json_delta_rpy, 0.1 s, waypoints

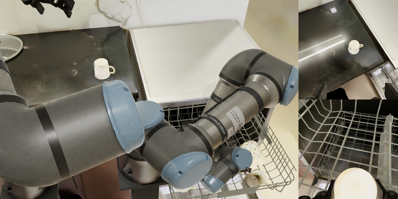R 236 -467 -298, 68 19 -71, 26 -96 0, 63. L 304 42 374, 43 -21 -88, -42 -91 1, 88. Camera -593 -97 805, 74 -11 -67, -15 -99 0

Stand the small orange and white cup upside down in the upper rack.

{"right": {"position": {"x": -32.5, "y": -15.1, "z": 29.8}, "rotation": {"roll": -0.3, "pitch": -0.3, "yaw": 0.0}, "grip": 0.99}, "left": {"position": {"x": 0.6, "y": 0.1, "z": -0.5}, "rotation": {"roll": 0.0, "pitch": 0.1, "yaw": 0.7}}}
